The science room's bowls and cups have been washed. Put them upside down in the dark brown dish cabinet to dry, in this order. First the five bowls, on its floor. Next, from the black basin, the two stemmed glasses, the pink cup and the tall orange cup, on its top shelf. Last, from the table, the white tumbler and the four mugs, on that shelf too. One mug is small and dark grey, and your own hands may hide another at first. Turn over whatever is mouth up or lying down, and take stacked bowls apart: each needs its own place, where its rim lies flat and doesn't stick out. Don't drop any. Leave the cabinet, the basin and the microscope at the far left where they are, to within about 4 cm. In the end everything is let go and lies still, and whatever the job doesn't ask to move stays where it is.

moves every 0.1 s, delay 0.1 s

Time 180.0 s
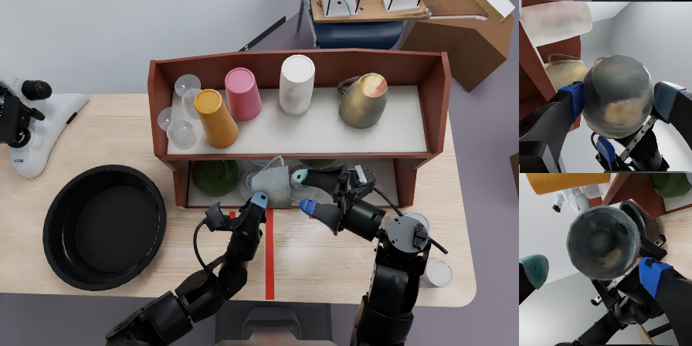C573 R508640286411527537516594469087e539655214 L493645291546462581500409458060e432647221

R528512490503504485500 L498492515501498519490
R530517488503504483500 L498491516501498519490e496498500
R532520487502505482500 L499489517500498518490e500500499
R532522485501505482500 L497489517500496517490
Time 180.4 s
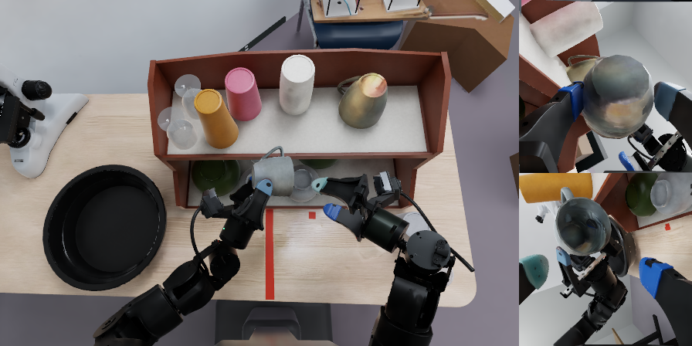C573 R519645282421542544533590473087e544653208 L493643297553477582526413459060e429645223

R532522484500506482500 L499491516500497518490
R532523484500506482500 L498488518501498519490
R532523483500506482500 L497488518501497519490e501499509
R532523482499506482500 L498488518501497518490e504501509
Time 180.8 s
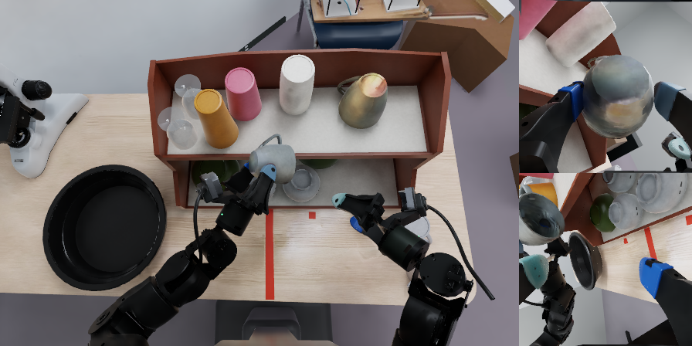C573 R531652277437558551552581472087e547651199 L493641303555495583551424461060e429644226

R520515487498503489500 L498491511501497509490
R519514487498503489500 L498492511501498510490
R526517486500504486500 L498494514499497515490
R520514488499504489500 L498492511500498511490
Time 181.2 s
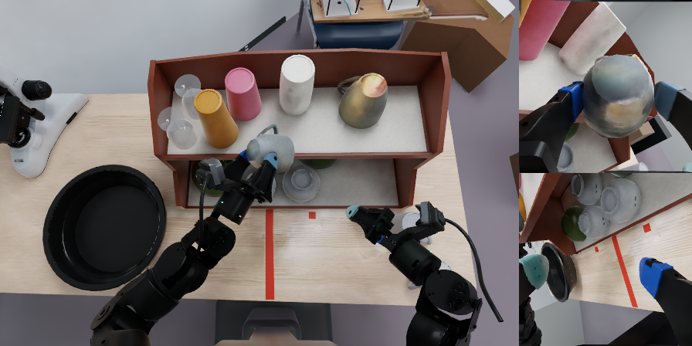C573 R540658273452568555564570469087e548648192 L492640308552506585566434465060e429643230

R520515486498504490500 L498494510500498510490
R525516485500505487500 L497500512498497515490e503497513
R520513487499505490500 L497497511500497511490e503498510
R519514484498505491500 L497497511500497510490
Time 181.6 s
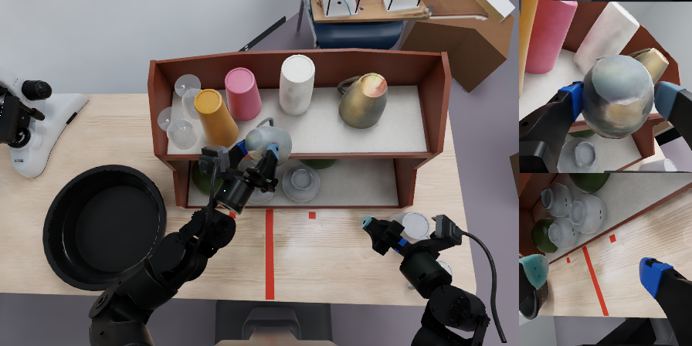C573 R548664268466575557572560465087e546644186 L492640312548516586577445467060e429641235

R525516483499505487500 L496501513498496515490
R520514485498504491500 L497500511499497511490
R520514483498504491500 L499501511499497511490
R526515481499506487500 L500506512497496515490
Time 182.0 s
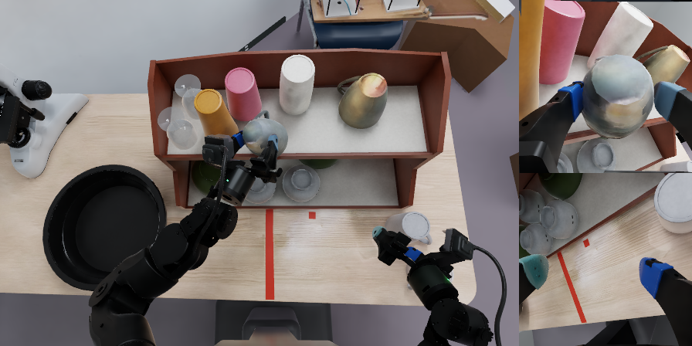C573 R556668264480578559579549462087e544641180 L490641316541527587586458472060e430640240

R520514483498505491500e498485484 L501502510498497510490e510500510
R519514482498505491500e499484484 L503502510498497510490e513502510
R525515479498504487500 L503507513497496514490
R519513481498503490500 L502505511498497511490
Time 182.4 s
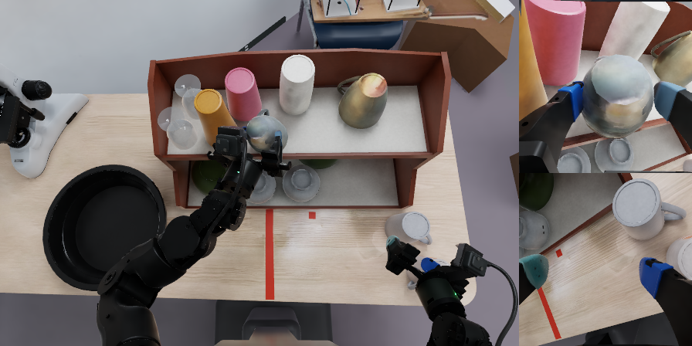C573 R566673258498580560583535456087e542637176 L492644319532538587594474477060e434639245

R520513480498505491500 L505504511498498511490
R525514479500506487500e496487489 L507506513497497515490e520498515
R519513482499505491500e501487490 L506503511498498511490e519502508
R514514482497503492500 L505502507498498507490
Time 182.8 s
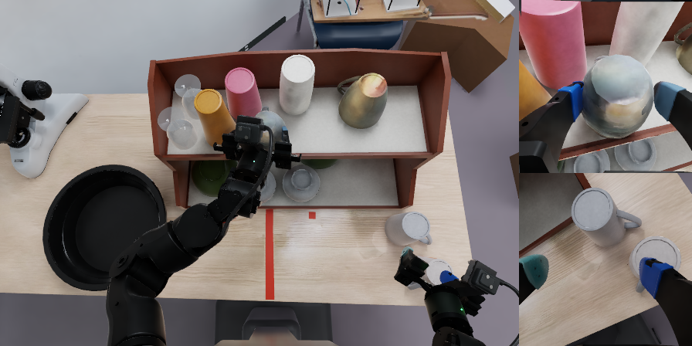C573 R574677252514579560584523450087e540634172 L495647322524547585597489479060e439637251

R518512484499503489500 L502501507499498509490
R517512485499503491500 L503500506500499509490
R512513487499503493500e503493495 L503502504500499504490e513507497
R510511490500503493500e506493496 L500505503e513513491
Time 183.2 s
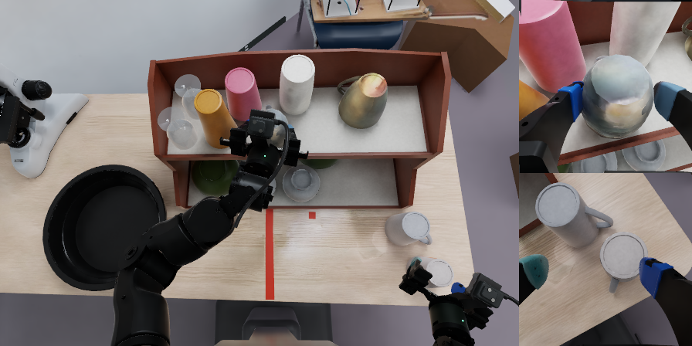C573 R581681248527575560584512446087e539632171 L496647324517550585598501480060e443637252

R508511491499502493500 L499509501
R508508493499501494500 L498508501499499500490
R506506495500501496500 L498503503
R504503497e508495498 L499500502e507507494
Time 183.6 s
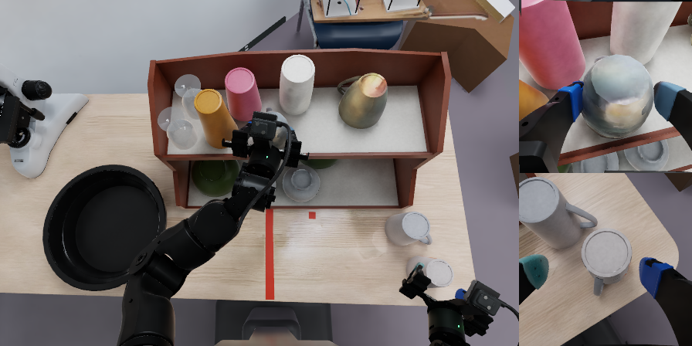C573 R584684245535573559583505445087e540631170 L496651324517551584598500480060e446640250

R503504498500501498500e509495498 L499503501e509509491
R504505498500500496500 L499507500
R505507496499500495500 L498508501
R504506497500500496500 L498505502
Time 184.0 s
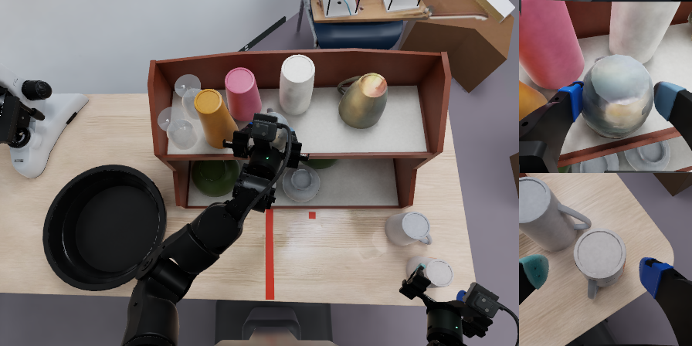C573 R585686244539571558582501443087e541631170 L496652324518550585598500479060e447642248

R502503499 L498503501500499500531
Re505498500 L498503501500499500531
Re505498499 L498503500499499500526e504503497
L498504500499499500508
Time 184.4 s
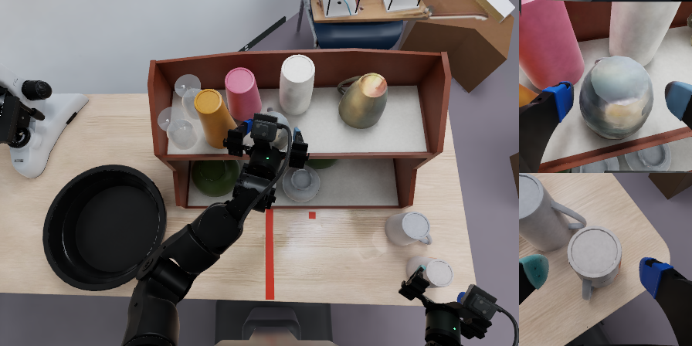C573 R585687245540570559582501443087e542631170 L496652325518548586598501479088e448642248

L499504499
L499503500
hold
hold
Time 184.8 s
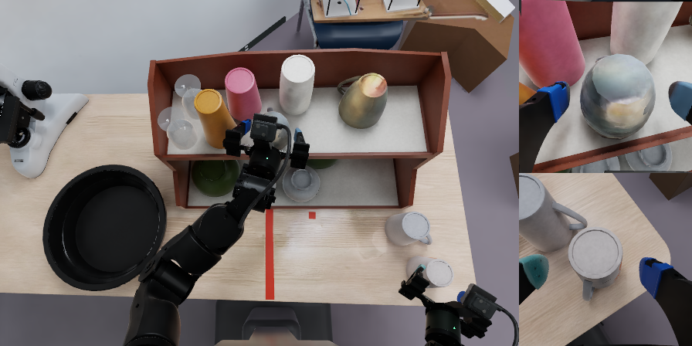C573 R586687244540570559582501443087e542631170 L496653325517549585598500480090e448643247

hold
hold
hold
R502509504 L499495498
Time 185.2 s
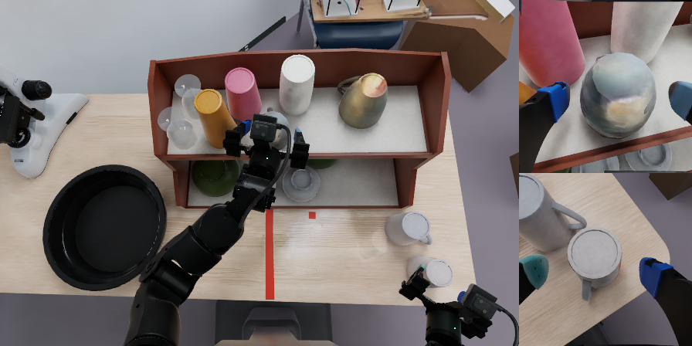C573 R586687244540570559582501443087e543631171 L496653325517550585598500480090e448643247

R504518508 L499491495
R505520512 L500483492
R506517515 L498478490
R505514513 L498474487501501500500e498502497
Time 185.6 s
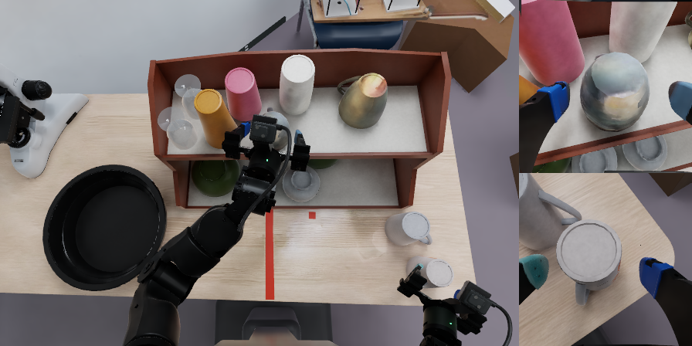C573 R588694246541571558582500443087e544634174 L495649321517551584598499481090e447643246

R504511512 L497472485502503499500e498503495
R501505509501500500460 L492476479502506497500
R500501506501500500460 L487480474502509498500
R499499504501499500460 L486486480501506499500
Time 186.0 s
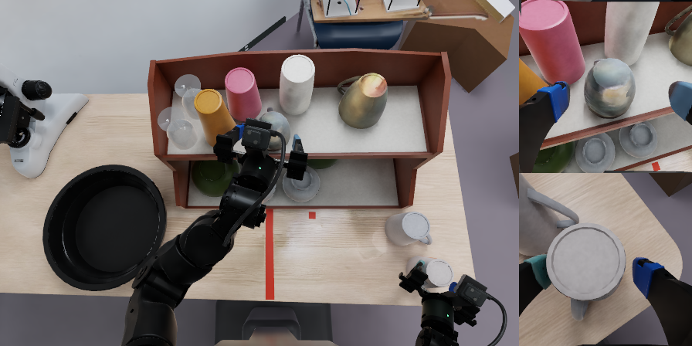C573 R589697248541571558582500443065e545637177 L492640314524549584596498473090e443643244

R500499503501500500460 L483486483501505499500e484503485
R500499503500500500460 L477486481501506499500e479501481
R500499503500500500460 L476488484501504499500
R500499502 L475488487501504500500
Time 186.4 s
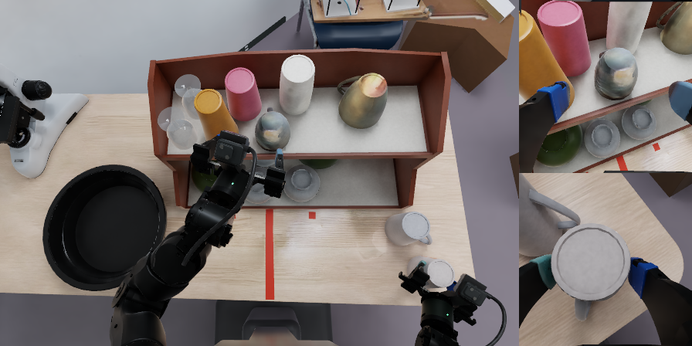C573 R589697248541571558582500443065e546637177 L484635307530548582594497467090e435643238

L471488488501505501500
L471489492502503501500
R500495501 L472489494501503501500
R500490501 L469489493500503501500
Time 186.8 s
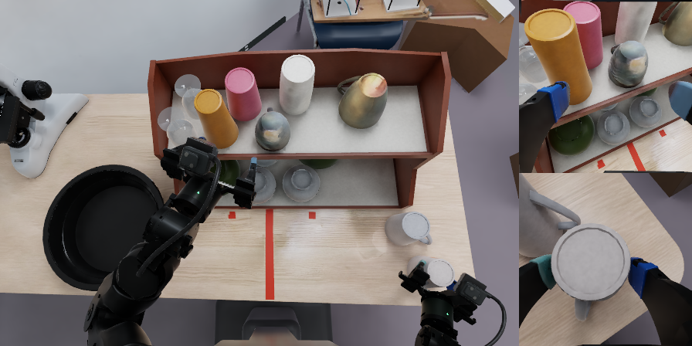C573 R589697249540571557582500443065e546637177 L474631303536549579592496460090e425640231

R500489500 L470489496501501502500
R502488499 L474491496501502502500
R502490498 L477493496
R502490499 L478494498500500502500
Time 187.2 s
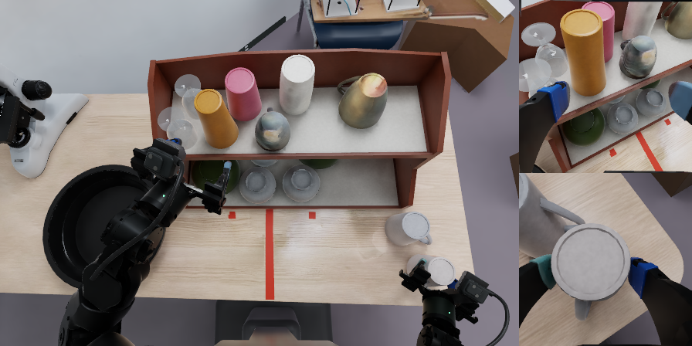C573 R588694249539571558582501443065e546636176 L463627301538548579591498458090e419636226

R502491499 L483496498
R502493498 L487496499500501501500
R502495498 L490497499
R502497498 L491497499
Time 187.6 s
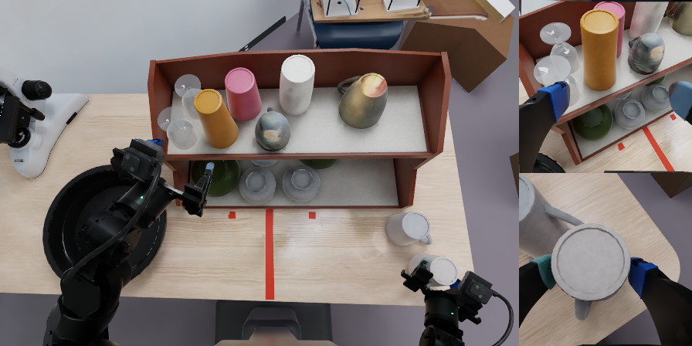C573 R588692249539571558582500443065e546636175 L458626301538549578590499457090e416634223

R501498499 L492497499500501501500
R501498499 L492497499
R501498499 L492497499
R501498500 L492498499
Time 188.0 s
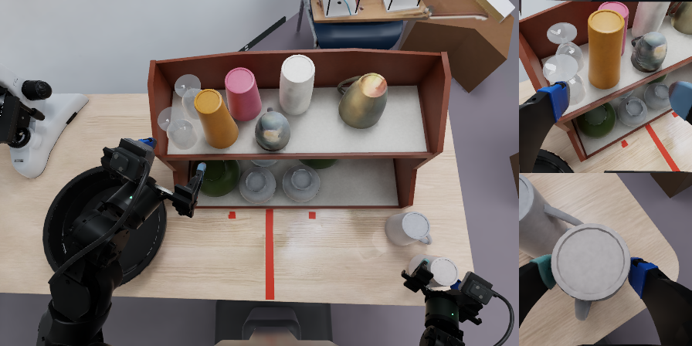C573 R588692249540571558582500443065e546635175 L455625300539549578590499456090e415633222

R501498500 L495499499
L498499500
hold
hold
